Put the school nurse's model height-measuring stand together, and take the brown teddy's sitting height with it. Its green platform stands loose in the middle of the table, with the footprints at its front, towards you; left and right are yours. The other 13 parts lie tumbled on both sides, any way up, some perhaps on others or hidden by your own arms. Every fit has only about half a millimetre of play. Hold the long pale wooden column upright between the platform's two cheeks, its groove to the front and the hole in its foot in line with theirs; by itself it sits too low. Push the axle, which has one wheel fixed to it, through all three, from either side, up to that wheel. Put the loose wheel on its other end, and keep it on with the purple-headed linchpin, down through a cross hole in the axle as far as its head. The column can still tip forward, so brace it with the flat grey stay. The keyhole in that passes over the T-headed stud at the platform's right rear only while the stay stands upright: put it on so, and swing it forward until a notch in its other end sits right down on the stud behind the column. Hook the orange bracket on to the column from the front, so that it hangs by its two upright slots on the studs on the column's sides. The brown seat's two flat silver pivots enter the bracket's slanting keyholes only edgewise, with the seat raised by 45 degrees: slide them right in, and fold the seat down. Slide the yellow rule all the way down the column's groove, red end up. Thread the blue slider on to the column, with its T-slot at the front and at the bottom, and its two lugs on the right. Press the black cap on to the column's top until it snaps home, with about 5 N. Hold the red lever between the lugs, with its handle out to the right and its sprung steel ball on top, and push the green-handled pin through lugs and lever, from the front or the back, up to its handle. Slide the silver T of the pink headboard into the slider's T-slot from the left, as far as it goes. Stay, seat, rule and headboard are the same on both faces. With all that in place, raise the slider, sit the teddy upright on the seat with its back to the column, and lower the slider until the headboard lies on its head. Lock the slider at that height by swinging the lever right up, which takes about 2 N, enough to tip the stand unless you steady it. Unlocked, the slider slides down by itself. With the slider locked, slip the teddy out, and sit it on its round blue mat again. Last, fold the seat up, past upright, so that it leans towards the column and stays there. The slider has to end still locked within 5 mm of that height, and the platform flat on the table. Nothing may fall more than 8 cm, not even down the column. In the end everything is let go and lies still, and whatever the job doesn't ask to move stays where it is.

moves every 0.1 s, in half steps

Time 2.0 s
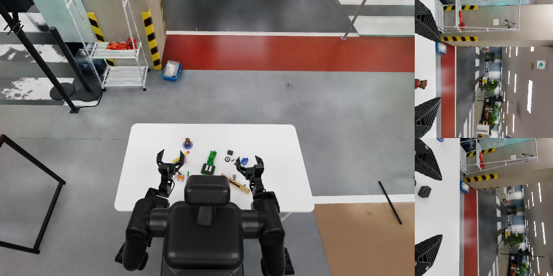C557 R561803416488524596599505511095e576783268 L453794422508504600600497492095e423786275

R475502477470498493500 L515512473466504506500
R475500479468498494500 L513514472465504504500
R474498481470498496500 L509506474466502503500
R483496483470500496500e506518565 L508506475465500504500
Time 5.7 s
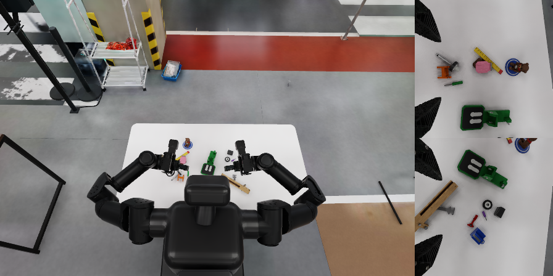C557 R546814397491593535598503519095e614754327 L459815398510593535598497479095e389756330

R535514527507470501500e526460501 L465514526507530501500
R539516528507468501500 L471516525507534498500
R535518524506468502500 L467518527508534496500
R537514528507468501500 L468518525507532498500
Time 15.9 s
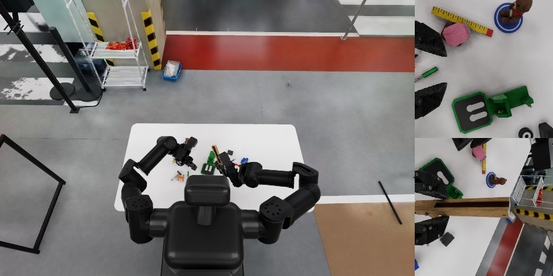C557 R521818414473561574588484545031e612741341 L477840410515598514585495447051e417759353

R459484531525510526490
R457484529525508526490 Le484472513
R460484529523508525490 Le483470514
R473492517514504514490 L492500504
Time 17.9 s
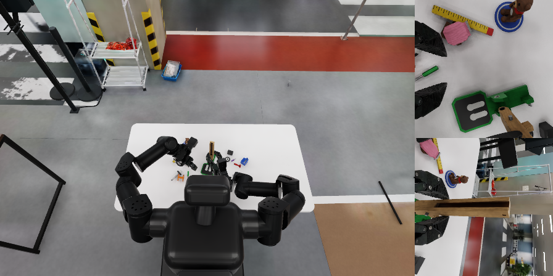C557 R509816426469527591595500532031e600761338 L477840410515598514585494447051e413752356

R493496499
R494498498
R496498499
hold
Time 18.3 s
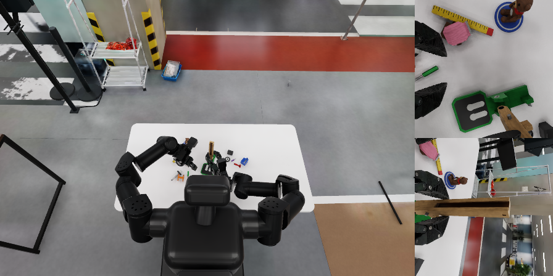C557 R509816426469527591595500533031e600761338 L477840410515598514585494447051e413752356

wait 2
R500506500
R500512500
R500514500
R500514500
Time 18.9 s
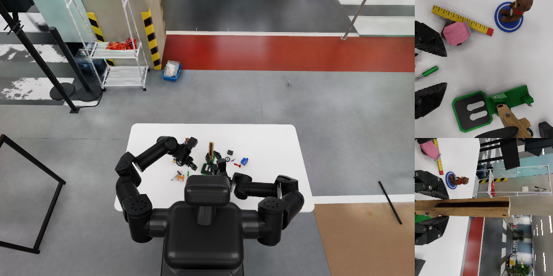C557 R508818426468527591594500533031e599762338 L477840410515598514585494447051e413752356

R500514500
R501514498
R501508498
hold
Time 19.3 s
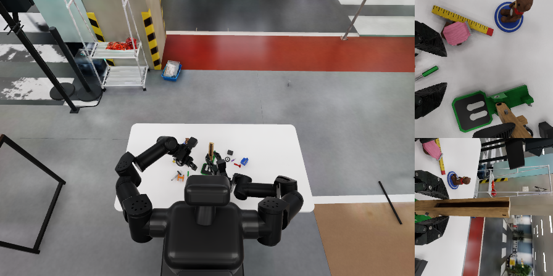C557 R508819426468527591594500533031e598763337 L477840410515598514585494447051e413752356

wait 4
R500504500
R500504500
R500504500
R498504499
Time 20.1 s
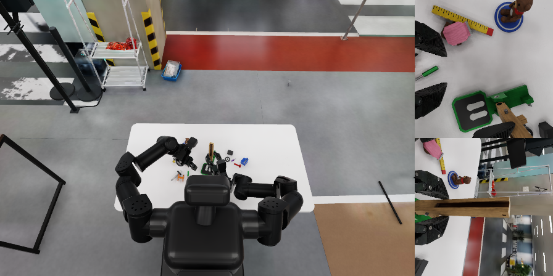C557 R509820426469527591595500533031e598763337 L477840410515598514585494447051e413752356

hold
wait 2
R500502500
hold
hold
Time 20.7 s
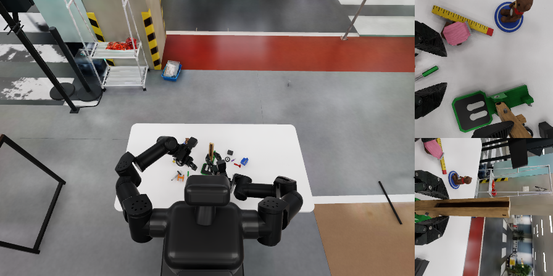C557 R509821426469527591595500533031e598763337 L477840410515598514585494447051e413752356

R500504500
R500506500
R500512500
R499514502
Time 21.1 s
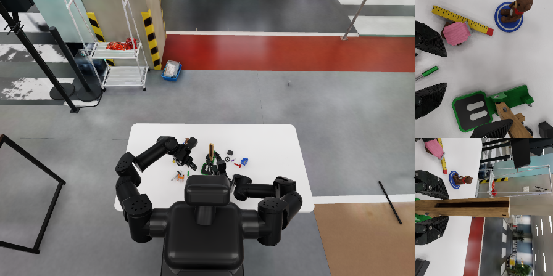C557 R508822426469527591595500533031e597764337 L477840410515598514585494447051e413752356

R499514502
R502512501
R502514501
R500514500
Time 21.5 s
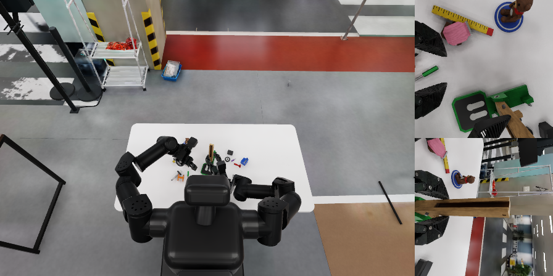C557 R509824427468527591594500533031e596765337 L477840410515598514585494447051e413752356

R500508500
hold
hold
hold
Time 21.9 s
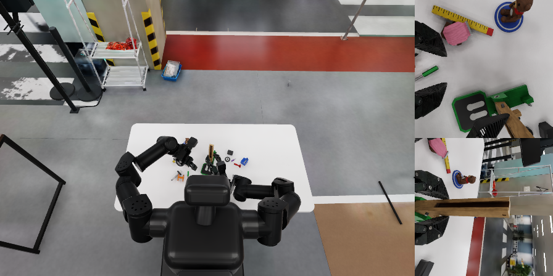C557 R509825426468527591594500533031e596765337 L477840410515598514585494447051e413751356

L496498499499504502475
L490496497496506505475
L474494494492512509481
L465492489488516511493
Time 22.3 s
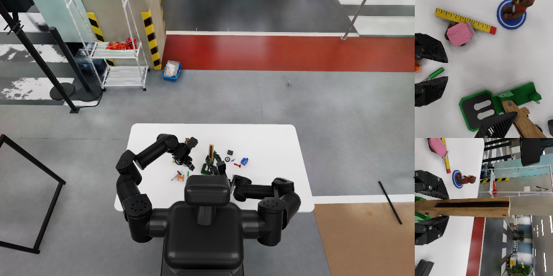C557 R509825426468527591594500533031e596765337 L474839408513599508581494442027e415749358

L458490491488518514500
L461490491491518514500e508452525
L467492493493514512500e505452522
L466492497494512510500
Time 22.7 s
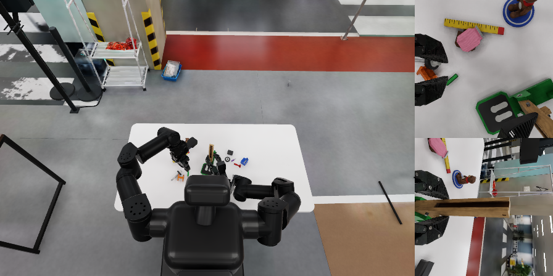C557 R509825426468527591594500533031e596765337 L467837405506600500574496433026e416741362

L474496497495510509500
L480496496496508507500
L484498494496508505500e505466512
L484496497496506505500e504460514
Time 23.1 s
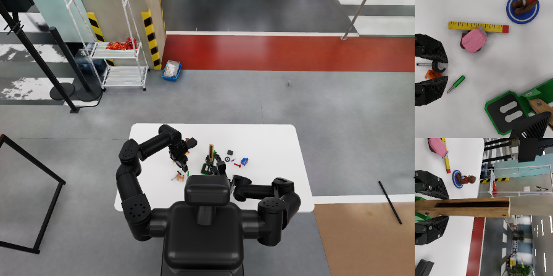C557 R509825426468527591594500533031e596765337 L464837404502600496570495429026e417737364

L477496499496508507500
L483498499496506507500
L487498500
L494500500e502486504
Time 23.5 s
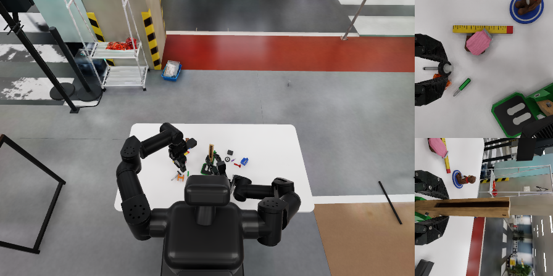C557 R509825426468527591594500533031e596765337 L462836403499600494568496427026e419734365

Le500488503
L496500502
hold
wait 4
L498512499
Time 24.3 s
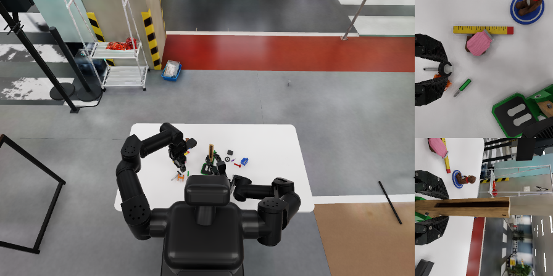C557 R509825426468527591594500533031e596765337 L461836404498600494568497427026e419733366

L498522499
L500520494
L498518499
L499518502e502488504
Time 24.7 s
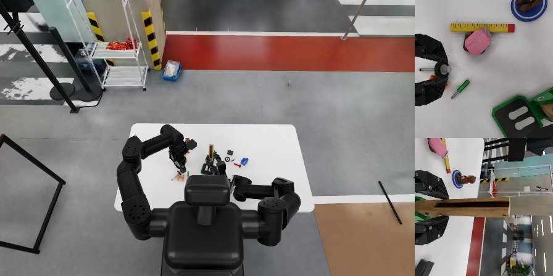C557 R509825426468527591594500533031e596765337 L461840403499600494568497427026e419734366

L498518499e502486504
L493508502
L496506502
L500506500
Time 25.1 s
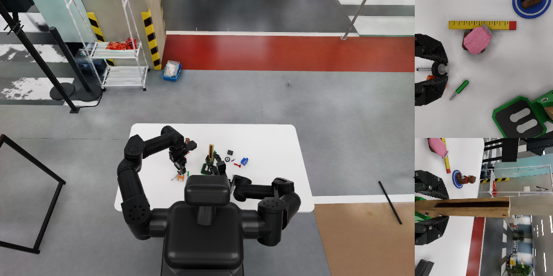C557 R509825426468527591594500533031e596765337 L461842403498600494568497427026e420733366

L500510500
L498512499
L499506502e500488503
L500500503e502484504
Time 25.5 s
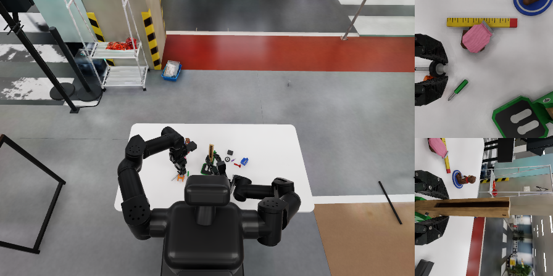C557 R509825426468527591594500533031e596765337 L461844403498600494568497427026e421733366

L498494506501500498473
L497498503501498498473
L497500500500500500482
L501500498498500499487
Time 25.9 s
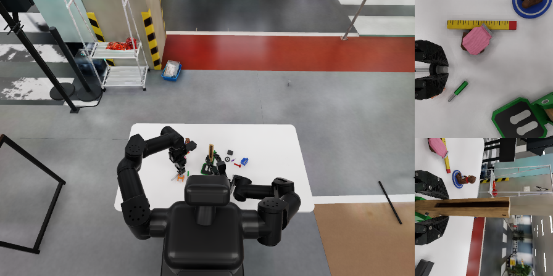C557 R509825426468527591594500533031e596765337 L461844403499600494568496427014e420732367

L500500500500500500487
L499500502500498500487
hold
hold
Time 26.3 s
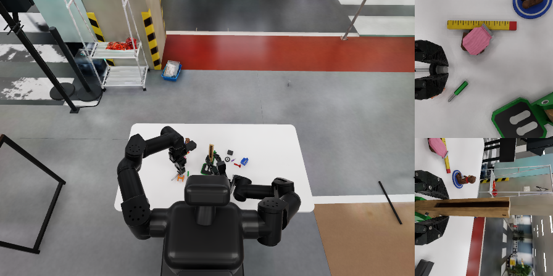C557 R509825426468527591594500533031e596765337 L461844404499600494568496427014e421731367

hold
hold
L500488503
L501476508
L500458518500496500490
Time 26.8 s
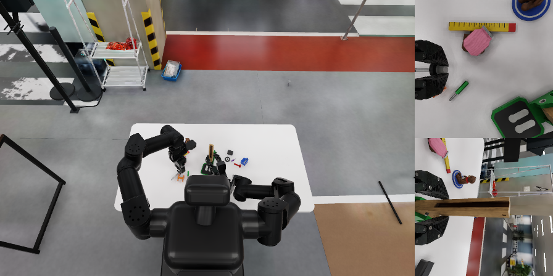C557 R509825426468527591594500533031e596765337 L461841404499600493569496428014e421730367

L503448524500492500490
L508462525500482497490
L510480519500474494490
L507492516498468496490
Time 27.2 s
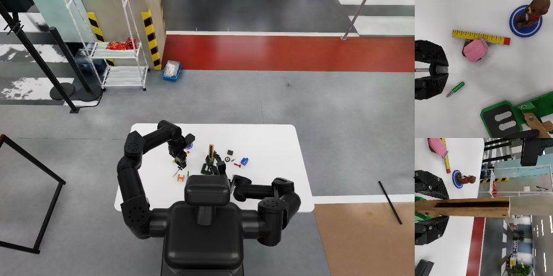C557 R509825426468527591594500533031e596765337 L463834408503600492578493438014e421728368

L509494518497464495490e504498501
L509492521497462495490e503498503
L502492523500464497490
L503494521498464496490
